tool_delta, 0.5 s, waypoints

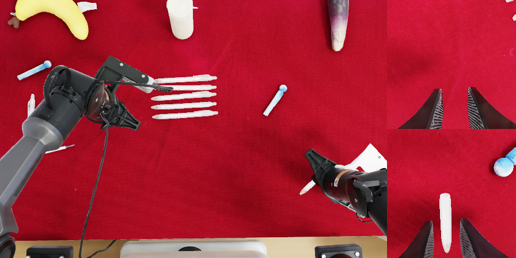R 277 806 -70, 0 100 -1, 67 -1 -75, 21. L -180 778 75, -1 100 -4, 88 -1 -47, 20. Camera 853, -1 100 5, 100 1 0

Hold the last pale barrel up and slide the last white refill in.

R500500500500500500501 L464451498499502425501
